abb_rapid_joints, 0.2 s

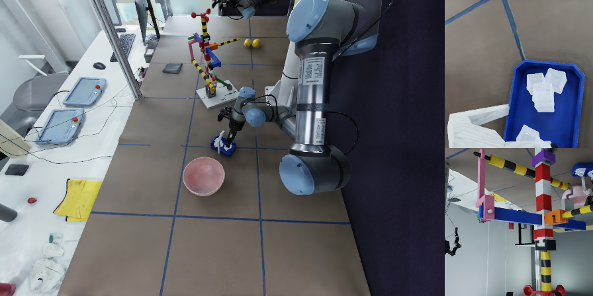R joints 51 -85 121 -9 107 -149, 446 -220 479, 47 86 -22, -88 48 1, 44. L joints -25 -89 -118 -99 -89 -53, 363 407 58, 26 23 -94, -28 -91 -29, 40. Camera 360 1117 1016, 3 -58 -82, -100 -4 -2
T_ROB_R: MoveAbsJ [51.1,-85.5,121.3,-8.6,107.2,-149.4], vmax, fine, tool0;
T_ROB_R: g_MoveTo 44.1;
T_ROB_L: MoveAbsJ [-24.9,-89.2,-117.6,-98.6,-88.8,-52.7], vmax, fine, tool0;
T_ROB_L: g_MoveTo 39.5;

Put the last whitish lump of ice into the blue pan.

T_ROB_R: g_MoveTo 44.5;
T_ROB_L: MoveAbsJ [-24.7,-89.3,-116.9,-99.2,-88.7,-52.8], vmax, fine, tool0;
T_ROB_L: g_MoveTo 0.0;
